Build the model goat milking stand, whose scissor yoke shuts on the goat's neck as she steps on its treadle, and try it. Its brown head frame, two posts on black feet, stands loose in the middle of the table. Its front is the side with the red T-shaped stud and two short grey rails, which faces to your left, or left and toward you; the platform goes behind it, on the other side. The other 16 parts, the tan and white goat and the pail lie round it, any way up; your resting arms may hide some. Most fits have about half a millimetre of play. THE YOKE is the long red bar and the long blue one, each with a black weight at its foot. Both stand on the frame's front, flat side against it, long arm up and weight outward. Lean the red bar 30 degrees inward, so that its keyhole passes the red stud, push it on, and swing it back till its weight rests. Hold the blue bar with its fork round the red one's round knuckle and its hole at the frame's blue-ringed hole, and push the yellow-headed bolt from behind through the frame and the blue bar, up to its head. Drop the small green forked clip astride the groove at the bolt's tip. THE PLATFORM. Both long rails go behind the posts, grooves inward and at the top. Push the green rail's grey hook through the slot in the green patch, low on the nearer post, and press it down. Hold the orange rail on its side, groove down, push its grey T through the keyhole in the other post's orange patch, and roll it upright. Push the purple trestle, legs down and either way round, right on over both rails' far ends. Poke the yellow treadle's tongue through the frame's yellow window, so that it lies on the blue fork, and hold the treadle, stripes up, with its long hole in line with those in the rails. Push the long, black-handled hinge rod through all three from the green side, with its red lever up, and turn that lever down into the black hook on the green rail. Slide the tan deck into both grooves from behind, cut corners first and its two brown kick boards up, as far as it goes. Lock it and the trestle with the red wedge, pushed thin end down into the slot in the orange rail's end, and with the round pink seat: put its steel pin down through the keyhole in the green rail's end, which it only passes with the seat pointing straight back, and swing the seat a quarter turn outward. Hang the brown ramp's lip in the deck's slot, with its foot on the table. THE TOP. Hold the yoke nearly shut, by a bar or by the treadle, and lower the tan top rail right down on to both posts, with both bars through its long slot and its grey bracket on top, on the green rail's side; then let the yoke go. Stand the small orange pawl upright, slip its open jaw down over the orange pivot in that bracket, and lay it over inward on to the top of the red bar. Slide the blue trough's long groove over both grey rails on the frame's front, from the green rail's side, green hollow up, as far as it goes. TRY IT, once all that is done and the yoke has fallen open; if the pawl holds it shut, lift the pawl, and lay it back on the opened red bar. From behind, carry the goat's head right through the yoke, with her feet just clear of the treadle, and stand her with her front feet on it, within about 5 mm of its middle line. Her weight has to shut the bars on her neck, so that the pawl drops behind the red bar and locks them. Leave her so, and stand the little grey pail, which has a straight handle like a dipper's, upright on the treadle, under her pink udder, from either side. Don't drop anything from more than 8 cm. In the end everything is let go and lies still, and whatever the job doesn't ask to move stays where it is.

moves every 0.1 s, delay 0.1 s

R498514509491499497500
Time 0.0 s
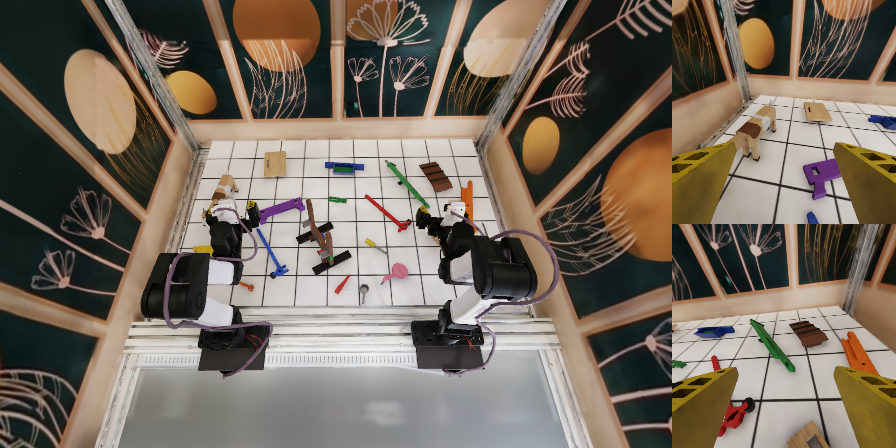C560 R580716386498520598599510500093 L416706386487512598599499514093

R495528518481497495500
R490527533475495492486
R484522543472492489486
R477520538468489487480
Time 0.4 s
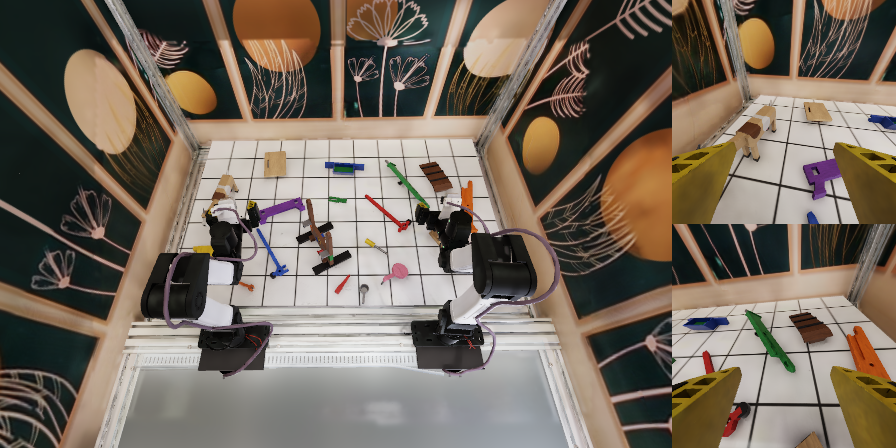C560 R580720391497530595600508501087 L416706386487512598599499514093

R476524528464489486486
R475526512461487484482
R475526501459486483488
R474523487457484482484
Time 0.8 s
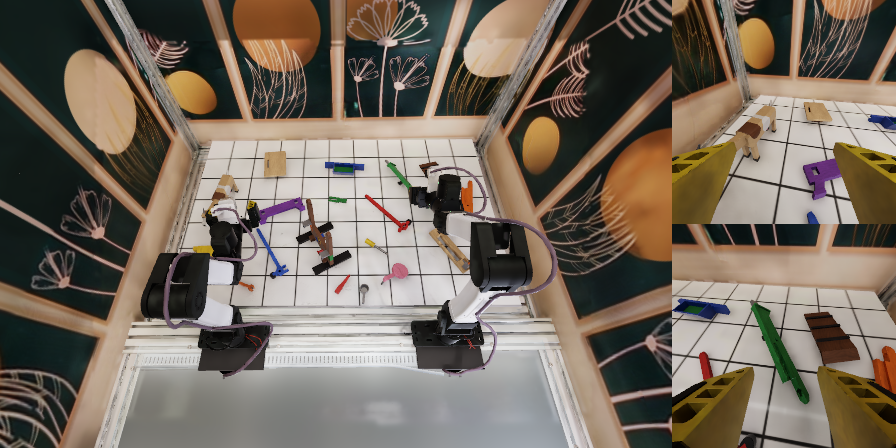C560 R571718408490556582599498513058 L416706386487512598599499514093

R473520477457482481489
R474518463455480480488
R475518453453478479493
R478519442451476479500
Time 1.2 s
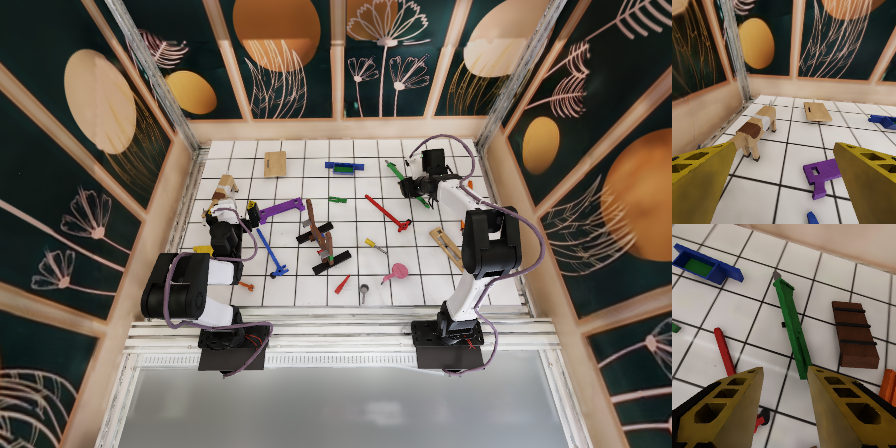C560 R561718408489582557594491532040 L416706386487512598599499514093

R480520434450474479500
R484529436455475481500
R486535442460477483500
R492536457471484488500
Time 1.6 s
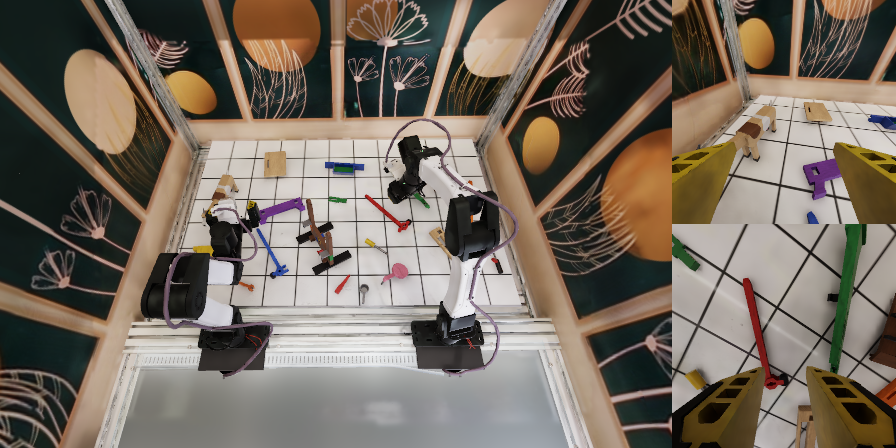C560 R552721400493597524584492554039 L416706386487512598599499514093

R497533472481491492500
R502518482490496495500
R503508488494497496500
R502506488494497497500
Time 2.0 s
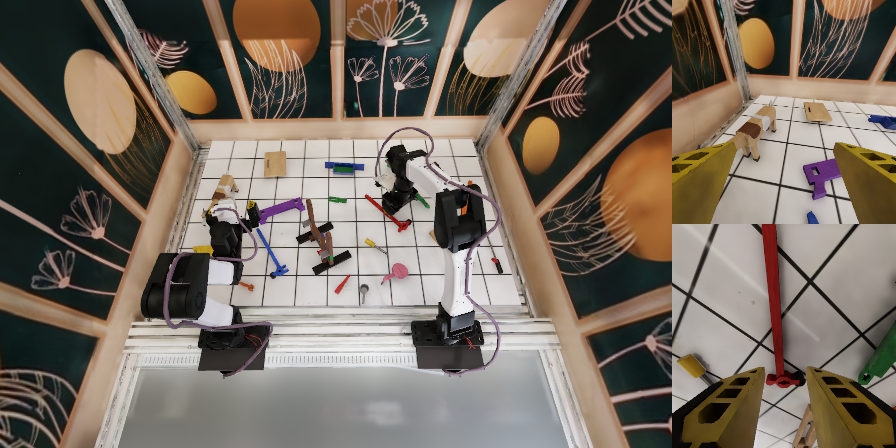C560 R549731393499600505577498564039 L416706386487512598599499514093

R502505488494498497500
R502505488494498497500
R502505488494498497500
R502505488494498497500
R501505490495498498500
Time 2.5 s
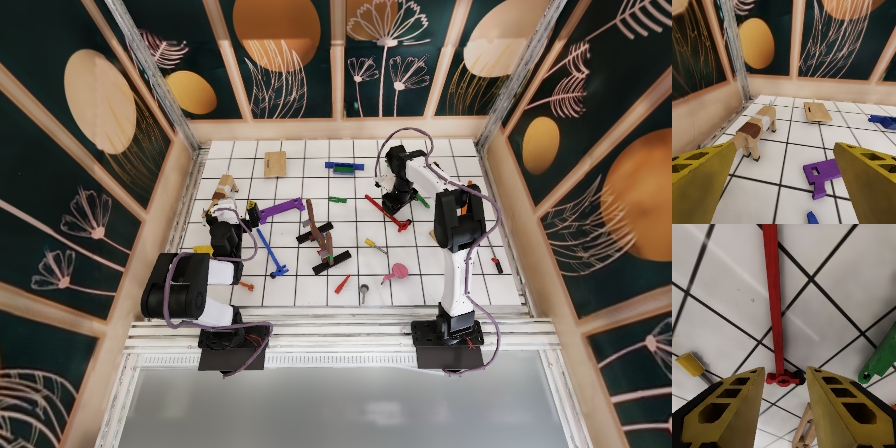C560 R550731392499600504576498565039 L416706386487512598599499514093

R501503493497499499500
R501501496
R501501498
hold
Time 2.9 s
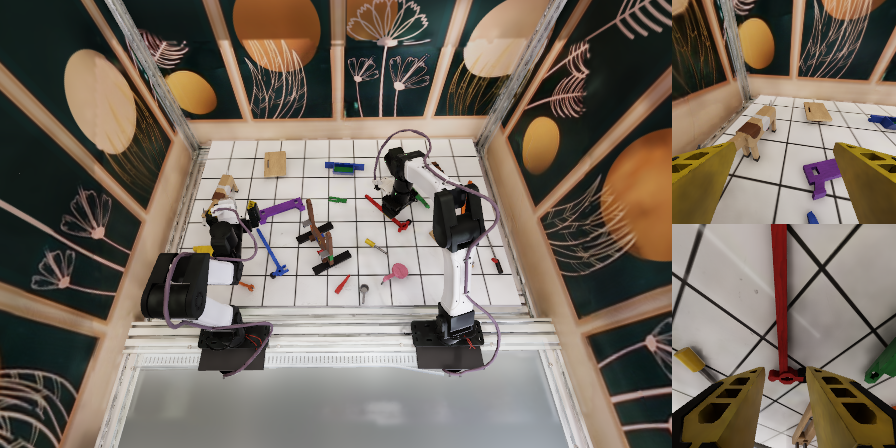C560 R550732390501600500575499566039 L416706386487512598599499514093

hold
hold
hold
hold
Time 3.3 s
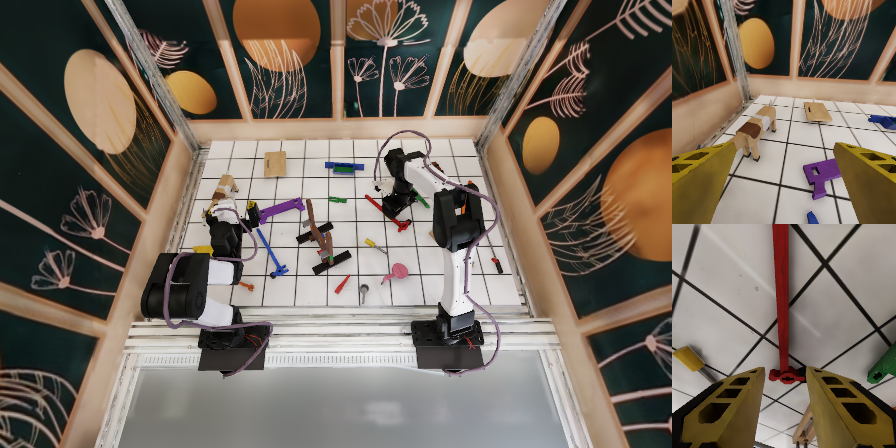C560 R550732389501600499575500566039 L416706386487512598599499514093

R500498502
R500498502
R500498502
R500498502
R499504505503500500500
R498510508505500500500
R498516506505500500500
R496518507505500500500
R495514507505500501500
R495511508505500501500
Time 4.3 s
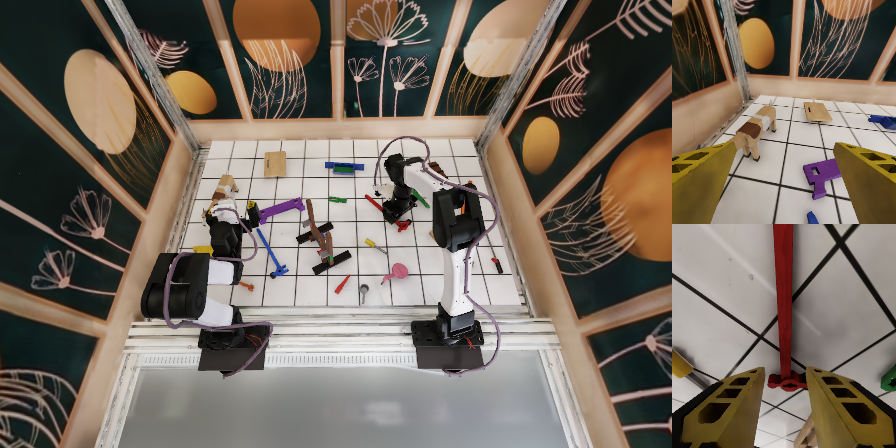C560 R551737388503600498575499566039 L416706386487512598599499514093

R496511508504500501500
R496510509504500501500
R496509508503500501500
R497510506
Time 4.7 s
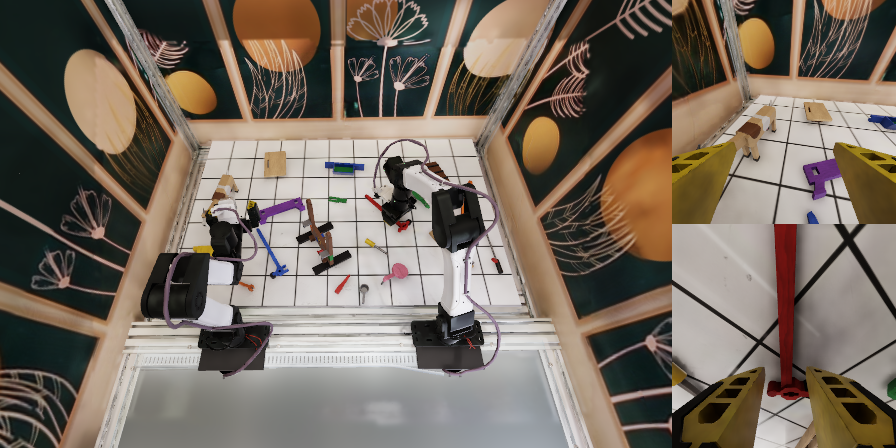C560 R550739388502600500575499566039 L416706386487512598599499514093

R497509505
R497509505
R497507506
R497507506
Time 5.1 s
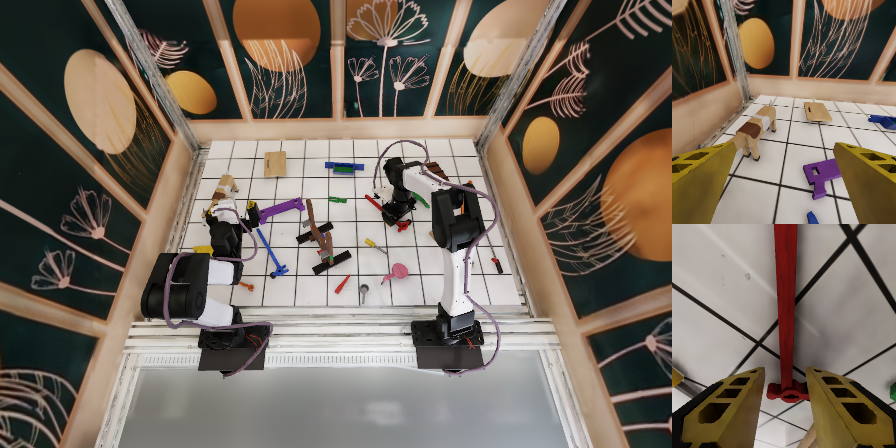C560 R550740388502600500575498566039 L416706386487512598599499514093

R497507505
R497507506
R497505505
R498503503
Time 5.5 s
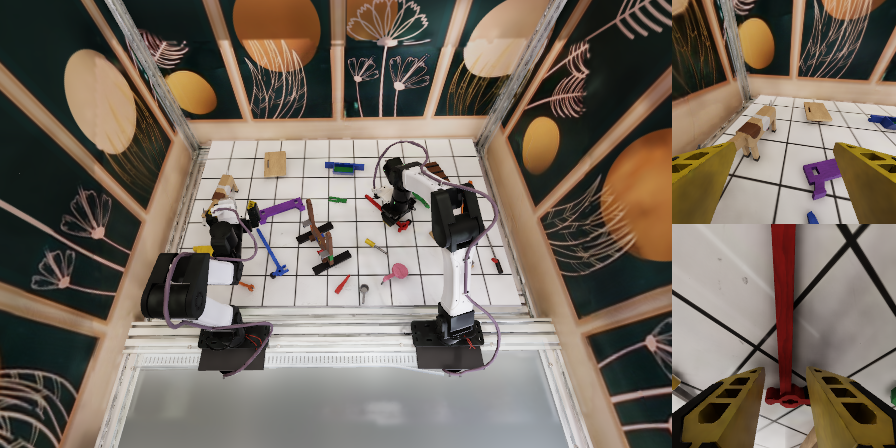C560 R550741388502600501575498566039 L416706386487512598599499514093

R498501502
hold
hold
hold
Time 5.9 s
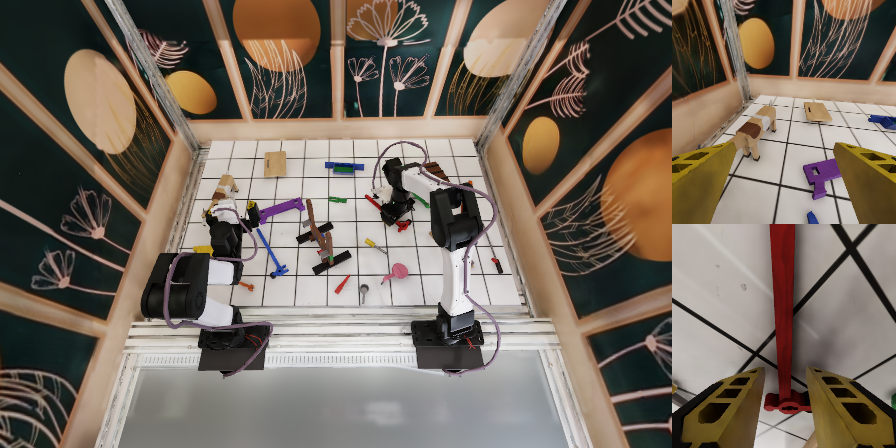C560 R550742389502600502575498567039 L416706386487512598599499514093

hold
hold
R500499500499500500461
R500499500499500500461
R500499500499500500486
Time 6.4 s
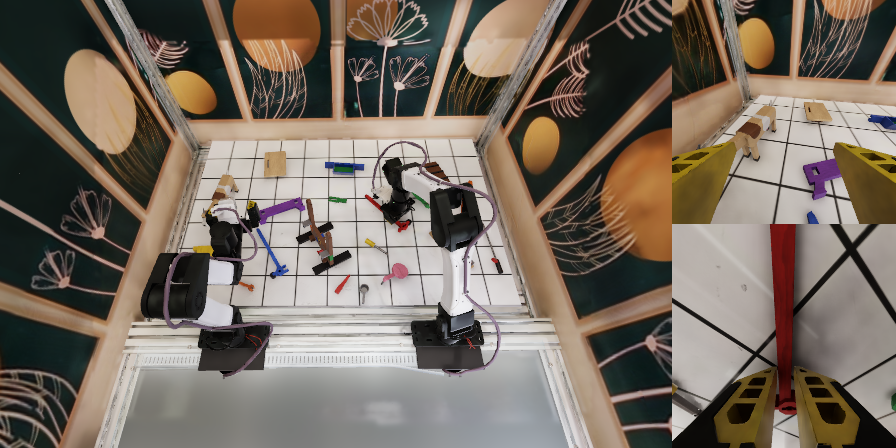C560 R550742389502600502575498567013 L416706386487512598599499514093

R500499500500500500489
R500499500500500499489
R501499500500500499489
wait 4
R501493497498500499490
R502487495497500499490
R502483495
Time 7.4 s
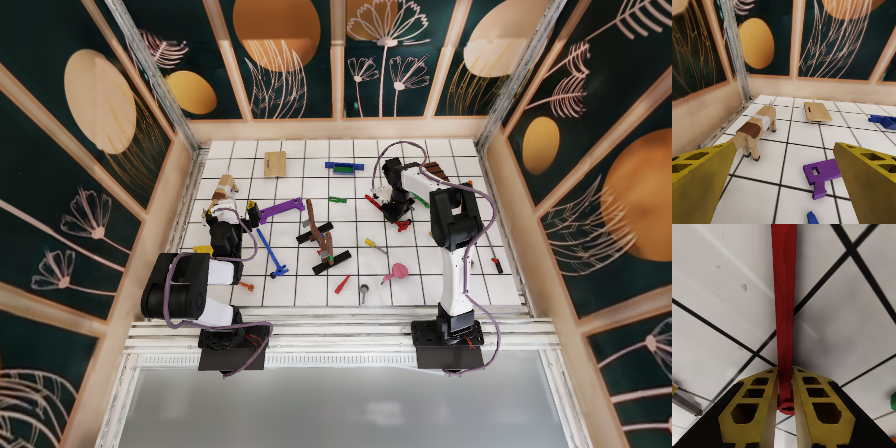C560 R550741389502600501574497567011 L416706386487512598599499514093

R502481495
R501479498500500500490
R500477501502500501490
R500480502
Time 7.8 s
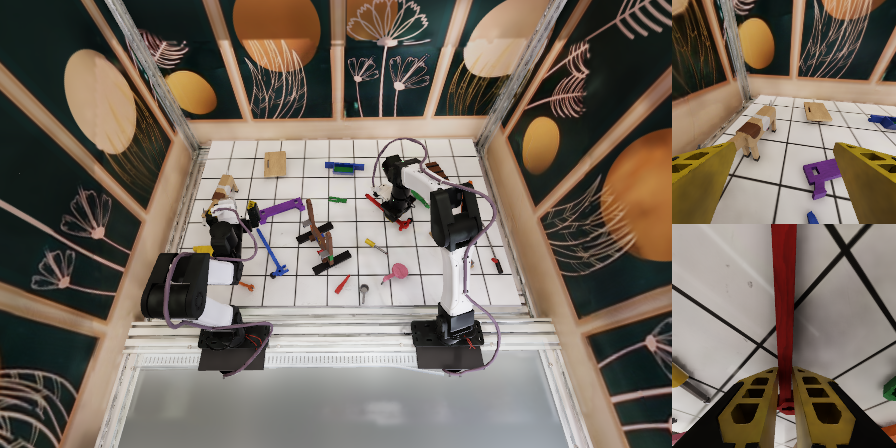C560 R550738389503600499574498567012 L416706386487512598599499514093

R500483501
R500484500
R500485500
R500485501
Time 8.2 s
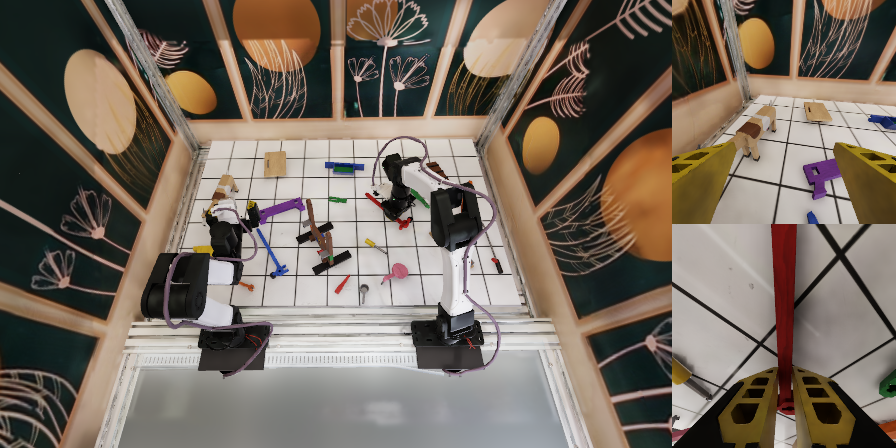C560 R550738389503600499574498567012 L416706386487512598599499514093

R500485501
R500485501
R500485502503500501490
R499488503
R499493502
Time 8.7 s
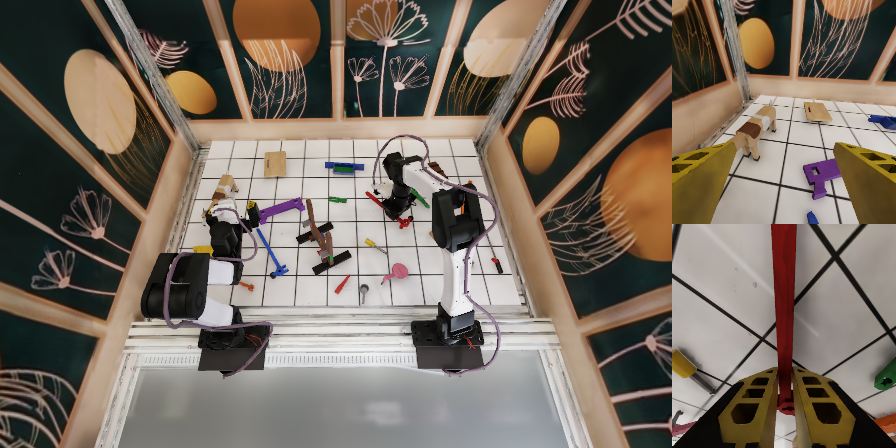C560 R550735389503600500574498567012 L416706386487512598599499514093

hold
R501502499
R500502499
R500502499
R500502499
R500502500
R500502499
R500502499
R500502500
R500502499
R497491492498505500490
R494479485496510499490
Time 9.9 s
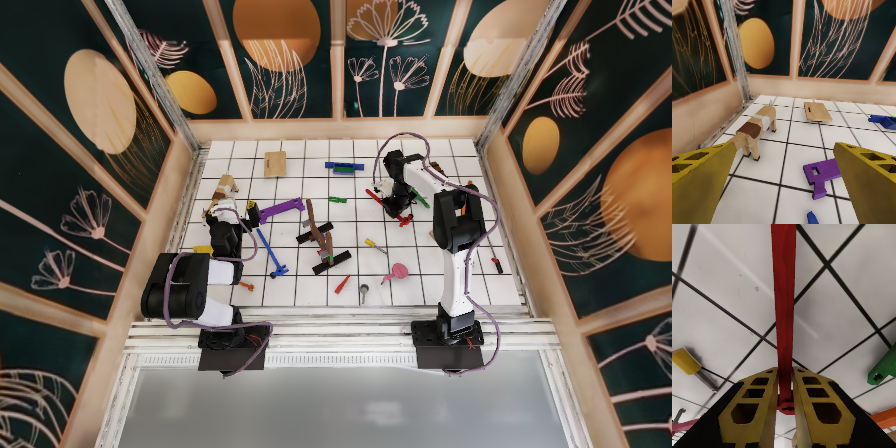C560 R550733389502600501575497567012 L416706386487512598599499514093

R477469473498515500490
R462460466501518501490
R452465456504519503490
R452477448503521503490
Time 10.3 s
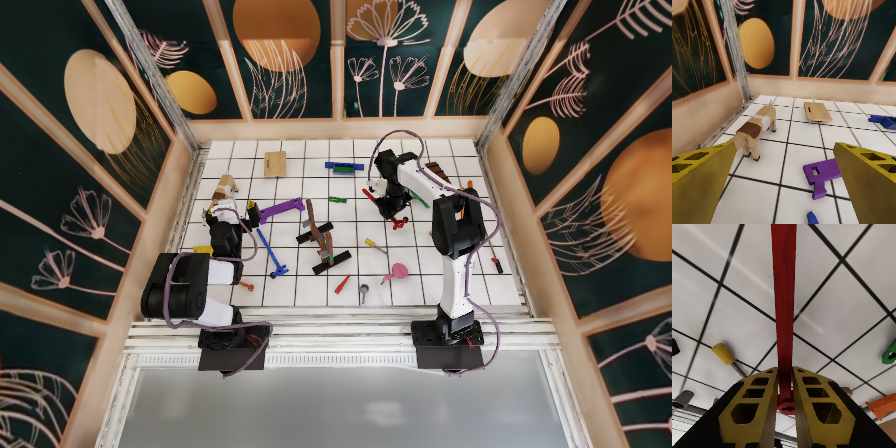C560 R541725382502600501581498559012 L416706386487512598599499514093

R459498441500523503490
R462512442500525504490
R470524449501521504490
R474529458503517505490
